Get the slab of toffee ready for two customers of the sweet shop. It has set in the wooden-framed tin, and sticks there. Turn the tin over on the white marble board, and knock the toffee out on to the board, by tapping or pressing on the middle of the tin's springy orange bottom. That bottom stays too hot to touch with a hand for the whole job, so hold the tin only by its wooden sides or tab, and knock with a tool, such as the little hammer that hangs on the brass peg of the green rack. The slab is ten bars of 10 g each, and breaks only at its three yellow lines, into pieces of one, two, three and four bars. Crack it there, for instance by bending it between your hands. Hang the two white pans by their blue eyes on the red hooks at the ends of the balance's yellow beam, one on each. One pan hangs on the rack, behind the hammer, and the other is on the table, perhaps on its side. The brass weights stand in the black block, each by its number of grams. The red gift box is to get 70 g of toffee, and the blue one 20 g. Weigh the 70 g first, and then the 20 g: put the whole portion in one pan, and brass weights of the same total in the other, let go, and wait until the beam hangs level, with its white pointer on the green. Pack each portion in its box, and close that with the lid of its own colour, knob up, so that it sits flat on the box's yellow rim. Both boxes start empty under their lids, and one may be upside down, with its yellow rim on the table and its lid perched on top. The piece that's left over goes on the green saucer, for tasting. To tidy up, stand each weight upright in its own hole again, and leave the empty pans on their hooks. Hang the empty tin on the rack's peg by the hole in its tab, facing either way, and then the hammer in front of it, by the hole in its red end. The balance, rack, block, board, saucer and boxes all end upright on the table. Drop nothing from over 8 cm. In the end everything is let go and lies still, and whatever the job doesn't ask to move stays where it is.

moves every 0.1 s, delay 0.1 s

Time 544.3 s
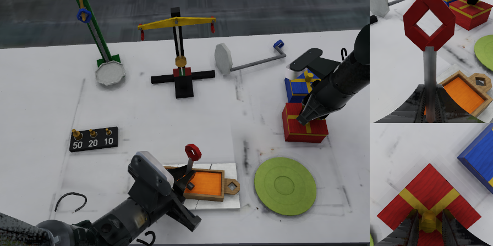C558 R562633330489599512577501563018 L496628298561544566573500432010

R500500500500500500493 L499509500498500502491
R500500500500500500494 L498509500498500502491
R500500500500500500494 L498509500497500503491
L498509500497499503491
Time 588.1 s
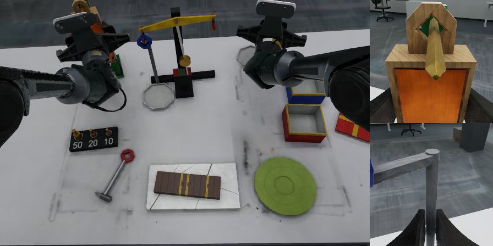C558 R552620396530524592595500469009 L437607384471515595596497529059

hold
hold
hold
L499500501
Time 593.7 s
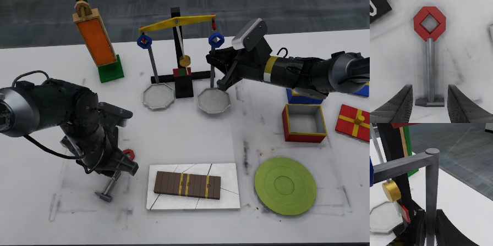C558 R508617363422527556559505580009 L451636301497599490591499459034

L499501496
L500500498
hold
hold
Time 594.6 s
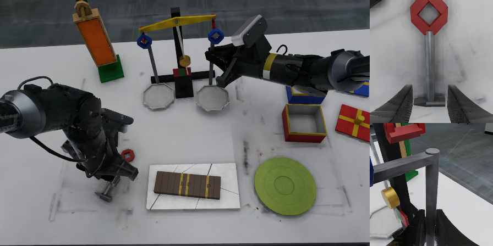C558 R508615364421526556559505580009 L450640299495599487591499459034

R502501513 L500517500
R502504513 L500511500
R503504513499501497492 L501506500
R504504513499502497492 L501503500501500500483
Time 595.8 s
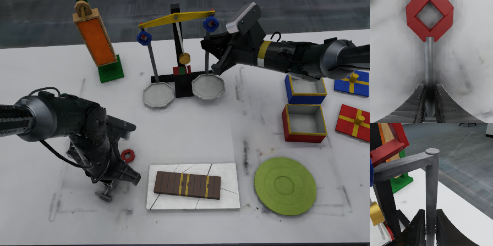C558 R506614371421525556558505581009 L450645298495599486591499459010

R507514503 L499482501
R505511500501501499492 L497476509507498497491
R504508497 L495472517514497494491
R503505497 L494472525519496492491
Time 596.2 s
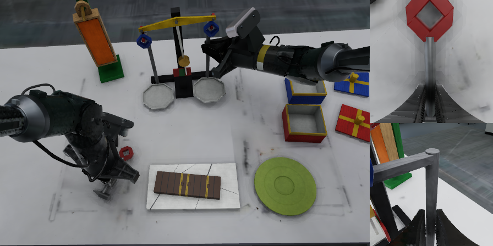C558 R506617371421526556559505581009 L450641299496599490592499461010

R503504498 L493476528521495492491
R503503499500501498517 L493478531523495491491
R503503499500501498517 L494478532523495491491
R503503500500500498513 L494478533523495491491
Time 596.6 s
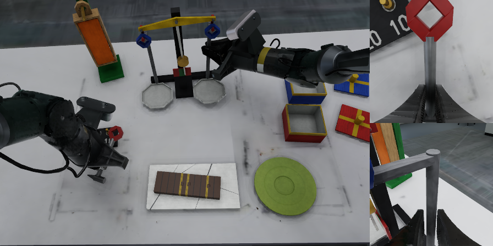C558 R506617371421525556559505581017 L447635307504599512594500466010

R503503500 L494478535524494492491
R509502496 L494478536524494493491
R515503492 L495478536525493493491
R520502489 L495478537525493494491
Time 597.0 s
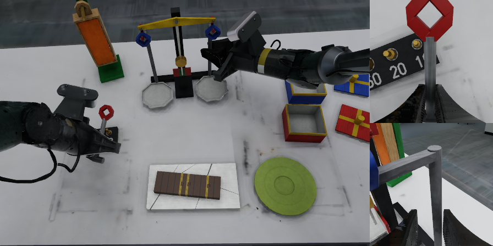C558 R508618370422526556559505580024 L445630317511593536596500473010

R521499488501500500500 L495477538525492494491
R516499479501497498540 L495476538525492495491
R511501472501495495540 L495475539525491496491
R505504463500492493528 L496478536523491497491
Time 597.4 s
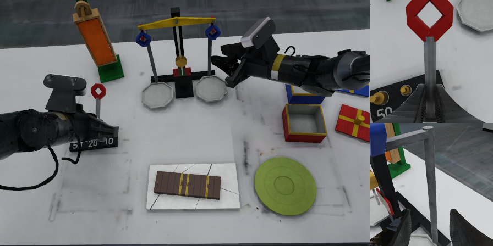C558 R514619365422528556560505580048 L443625328512580559598500481010

R503506458499491492509 L497481532521491498491
R502506460499491493500 L499484527517492498491
R501507459499491493500 L499485525516492499491
R501508458499491493500 L499484525516492500491
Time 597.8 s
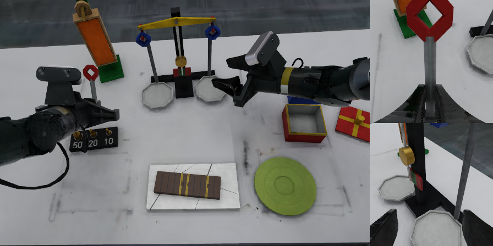C558 R515621352420535549553502585066 L442621337507566575600501490010

R500508456499491493500 L500483525516492500491
R500505469500493496500 L499486519512495500491
R499506468500493496500 L500485519512494500491
R498507464499492495500 L501483522514493500491
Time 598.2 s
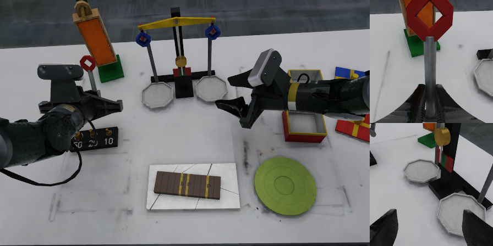C558 R516624340419541542546501589066 L442619343501556583600502497010

R498509456499491494500 L502480526516492500491
R498506468499493495500 L501481522513494500491
R498507467499493495500 L501480522513494500491
R498509464499492494500 L502480524514493500491
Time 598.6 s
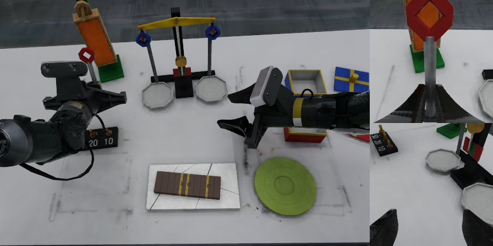C558 R515626329418545536540500592066 L442617348495546588600503505010

R498512457498491493500 L502479527516491501491
R499510468499493494500 L501481521513493500491
R499510468499493494500 L500481520513493501491
R499511465499492493500 L501482522514492501491
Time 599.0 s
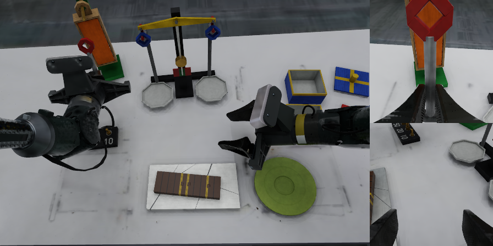C558 R515628318418550529533500594066 L442615354487536592599503512010

R499514457498491492500 L502481526516491501491
R499511469499493494500 L501482519512493500491
R499511471499493494500 L500483518511493500491
R499510473499493494500 L500484518511494500491
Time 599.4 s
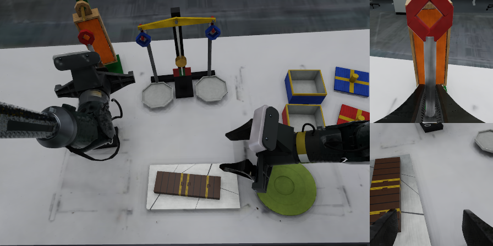C558 R514631307419555521526500597066 L442613360480525595598502520010

R499511471499493494500 L500485519511494500491
R500510474499494494500 L500485517510494500491
R500509480499495495500 L501486513509495500491
R500508485499495495500 L501487509507497500491
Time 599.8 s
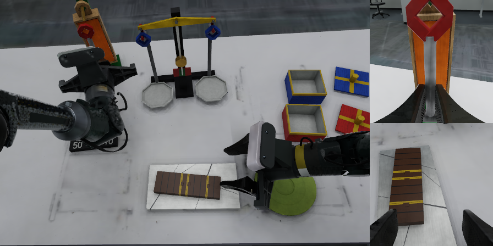C558 R513633299421559516520501598066 L442612364474518595597501526010

R499508487499496496500 L501488506505498500491
R499508488499496496500 L501489505504499500491
R499507489499496497500 L502489504504499499491
R500507490499497497500 L502489504503500499491
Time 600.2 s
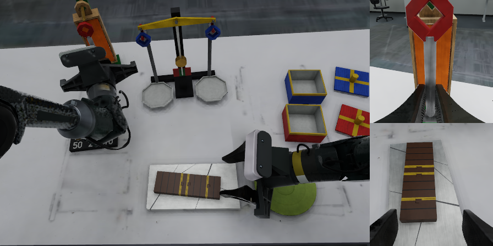C558 R513634295422561512516501599066 L442611365472516595596501528010

R500508489499497496500 L502489504503500499491
R500508490499497496500 L501491503
R500506493500497497500 L500493502
R501504496 L500494501
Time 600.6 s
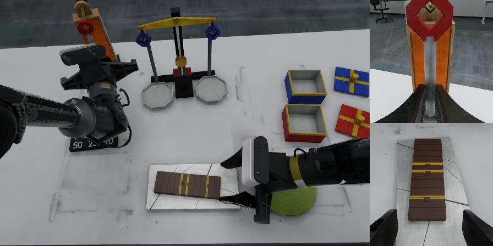C558 R512636293423563510513501599066 L442610366472514595596500528010

R501504497 L500495501
R502504497 L499497500
R502504497 L499498500
R502503497
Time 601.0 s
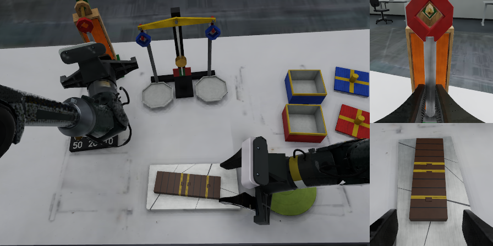C558 R512636293423563509512500599066 L443609366473513595596500528010

R501503498
R500502499
hold
hold
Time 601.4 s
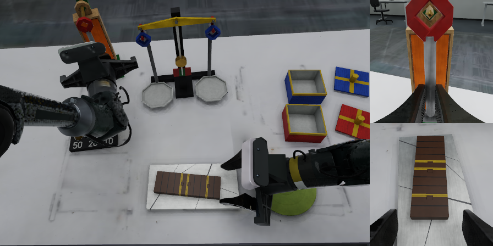C558 R512636292424564509512500599066 L443609366473513595596500528010

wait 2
L499501501500499501491
L497502503
L496501507
L496501511
L495503513
L496505514
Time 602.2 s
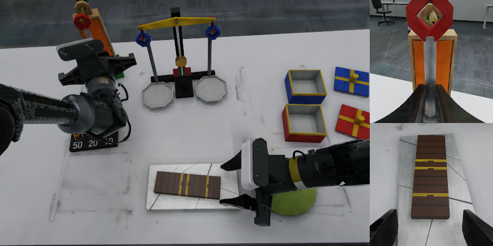C558 R512637292424564509512501599066 L441607368471512595596499529010

L497506515
L499506515
L500508511498502501491
L500509509498502501491
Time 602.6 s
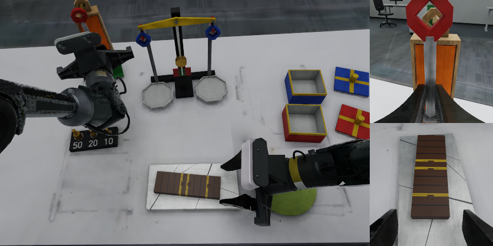C558 R512637292424564509512501599066 L440606371470510595595498530010

L499510510497502501491
L499509509498501501491
L499506508
L499503507
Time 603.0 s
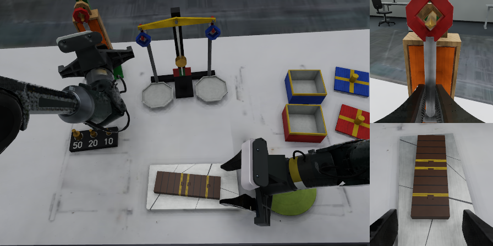C558 R512637292424564509512501599066 L439608374471512595596499530010

L500506505
L500509504
L500509503
L500506503
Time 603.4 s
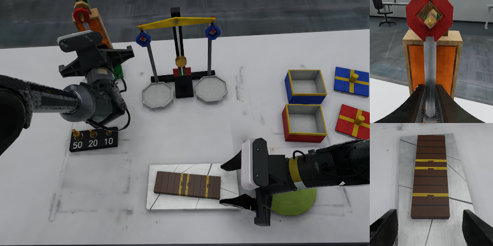C558 R512637292424564509512501599066 L439609374470512595595499530010

L501504502
L501503502
L501503502
L501503502
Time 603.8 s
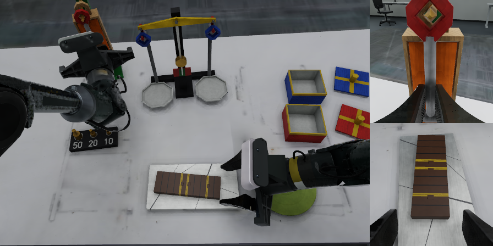C558 R512637292424564509512501599066 L439610374470512595595500530010

L501502502
hold
hold
hold
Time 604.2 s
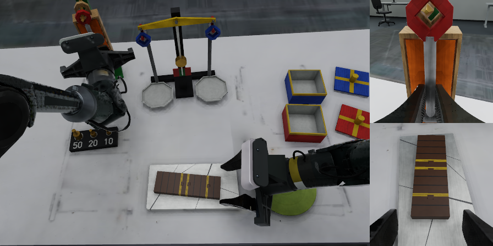C558 R512637292424564509512501599066 L439610375471512595596500529010

hold
L500500500499500500518
L500500500499500500518
L500501500499501500514
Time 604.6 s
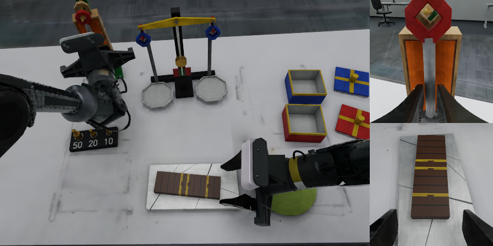C558 R512637292424564509512501599066 L439610375471512595596500529019

hold
hold
L500502499
L500502499
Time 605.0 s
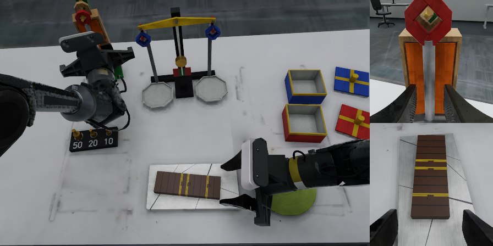C558 R512637292424564509512501599066 L439610375471511595596500529027

L503502491
L506502484
L507502478
L509502475
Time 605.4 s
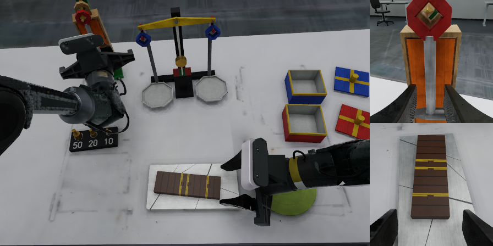C558 R512637292424564509512501599066 L440610373472513595596501528027

L511502474499506501540
L514502474498513503540
L518503473497519504526
L522504474496522504507
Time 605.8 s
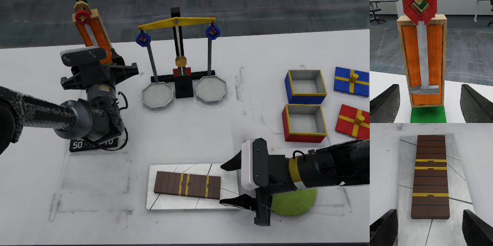C558 R512637292424564509512501599066 L444612365481515597598503519063

L523505473496522504500
L524507472495523504500
L524508470494523504500
L525509469494523504500
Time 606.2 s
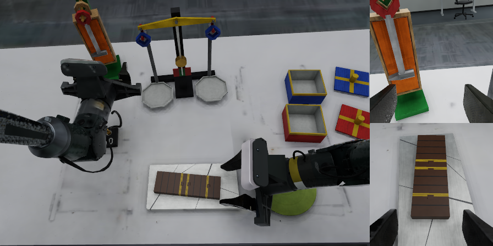C558 R512637292424564509512501599066 L452612356505519598599508494066

L525509469494523504500
L525510468494523504500
L525510466494523504500
L525511465494523504500
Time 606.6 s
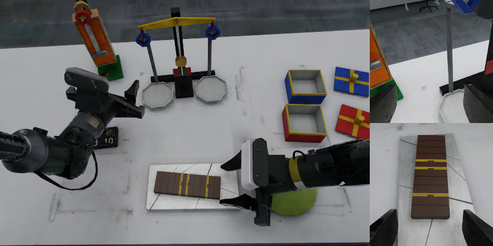C558 R512637292424564509512501599066 L460614347529525592594512468066

L525511464494523505500
L524512464494523505500
L524512464494523505500
L524513463493523504500
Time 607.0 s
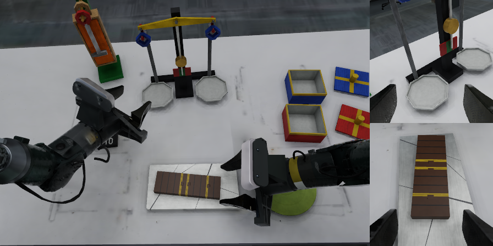C558 R512637292424564509512501599066 L468617336550532580581514444066

L523513463493523504500
L522513462493523505500
L521513463494522505500
L521514463494522505500
